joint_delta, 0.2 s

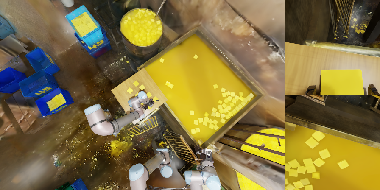R joints 44 -127 110 -94 -69 -40, 375 -409 1071, 49 0 -87, 2 100 1, 88. L joints 61 -82 123 -139 -113 -110, 440 143 745, -8 -39 -92, -99 17 1, 66. Camera 323 160 2077, 13 9 -99, 57 -82 0

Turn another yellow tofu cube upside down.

L439456461629664463501
